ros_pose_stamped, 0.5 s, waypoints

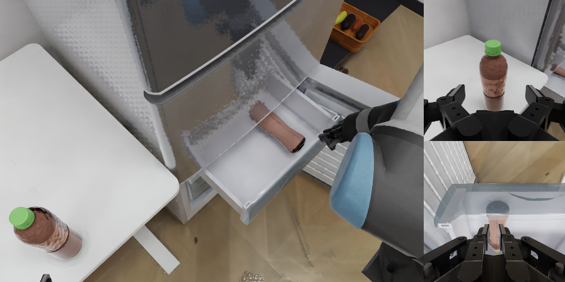R 296 -487 -100, 45 -1 -89, 2 100 0, 15. L 435 219 190, 62 -62 -47, -71 -71 -1, 85. Camera 187 59 757, 33 -33 -89, -71 -71 0
right_pose: {position: {x: 0.2956, y: -0.4871, z: -0.1004}, orientation: {x: 0.009, y: 0.973, z: -0.003, w: 0.232}}
right_gripper: {position: 0.0148}
left_pose: {position: {x: 0.4347, y: 0.2187, z: 0.1903}, orientation: {x: 0.792, y: -0.330, z: 0.475, w: 0.195}}
left_gripper: {position: 0.0849}

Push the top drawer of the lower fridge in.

right_pose: {position: {x: 0.2815, y: -0.4871, z: -0.1354}, orientation: {x: 0.010, y: 0.973, z: -0.003, w: 0.232}}
right_gripper: {position: 0.0046}
left_pose: {position: {x: 0.4560, y: 0.1975, z: 0.1753}, orientation: {x: 0.792, y: -0.329, z: 0.475, w: 0.194}}
left_gripper: {position: 0.0850}
